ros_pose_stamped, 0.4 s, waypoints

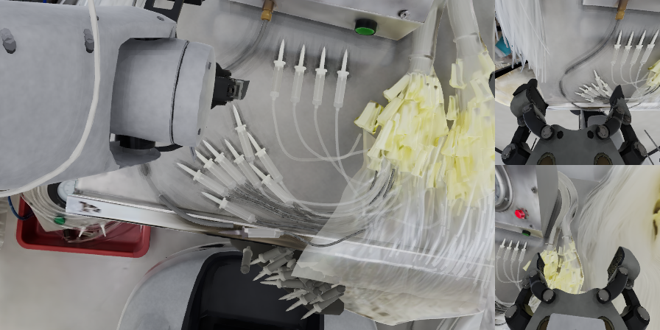R 457 -240 144, 79 12 -60, 17 -98 2, 121. L 393 156 108, 21 0 -98, 0 -100 0, 119. Camera 284 69 763, 3 1 -100, 15 -99 0
right_pose: {position: {x: 0.4566, y: -0.2404, z: 0.1444}, orientation: {x: -0.890, y: -0.082, z: -0.448, w: 0.028}}
right_gripper: {position: 0.1206}
left_pose: {position: {x: 0.3934, y: 0.1555, z: 0.1077}, orientation: {x: 0.994, y: 0.001, z: 0.105, w: 0.000}}
left_gripper: {position: 0.1189}

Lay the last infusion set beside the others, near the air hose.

left_pose: {position: {x: 0.3919, y: 0.1696, z: 0.1107}, orientation: {x: 0.994, y: 0.003, z: 0.106, w: 0.001}}
left_gripper: {position: 0.1204}
